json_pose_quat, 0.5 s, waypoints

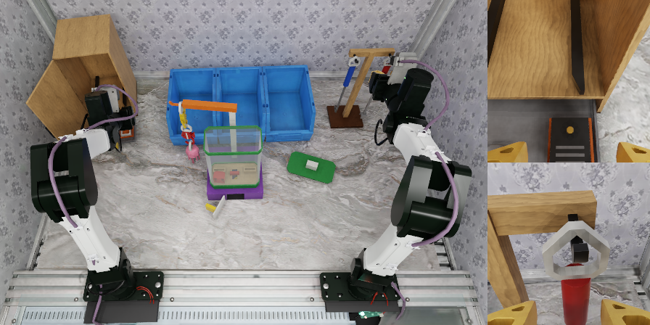R 520 -396 246, 97 -3 -26, -3 -100 -1, 35. L 502 387 96, 79 13 -59, 17 -99 0, 48. Camera -153 -5 943, 49 0 -87, 0 -100 0
{"right": {"position": [0.520, -0.396, 0.246], "rotation": [0.007, 0.793, -0.015, 0.609], "gripper": 0.035}, "left": {"position": [0.502, 0.387, 0.096], "rotation": [0.036, -0.890, -0.075, -0.449], "gripper": 0.048}}

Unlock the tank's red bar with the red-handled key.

{"right": {"position": [0.540, -0.400, 0.256], "rotation": [0.013, 0.780, -0.021, 0.626], "gripper": 0.036}, "left": {"rotation": [0.037, -0.890, -0.076, -0.449]}}
